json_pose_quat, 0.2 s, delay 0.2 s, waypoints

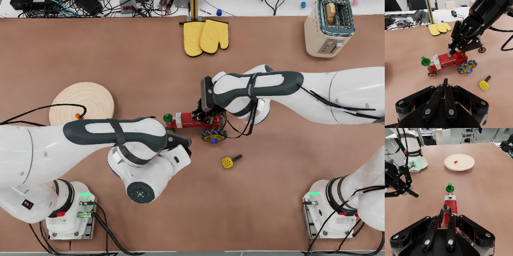R 301 11 176, -2 65 -76, 100 4 0, 20. L 186 72 174, 61 -23 -76, -34 -94 1, 0. Camera -84 15 1045, 36 1 -93, -1 -100 -1
{"right": {"position": [0.301, 0.011, 0.176], "rotation": [0.246, -0.652, -0.676, -0.240], "gripper": 0.020}, "left": {"position": [0.186, 0.072, 0.174], "rotation": [0.065, 0.925, -0.158, 0.339], "gripper": 0.000}}

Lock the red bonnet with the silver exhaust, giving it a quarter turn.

{"right": {"position": [0.301, 0.012, 0.169], "rotation": [0.245, -0.652, -0.677, -0.237], "gripper": 0.000}, "left": {"rotation": [0.066, 0.925, -0.157, 0.340]}}
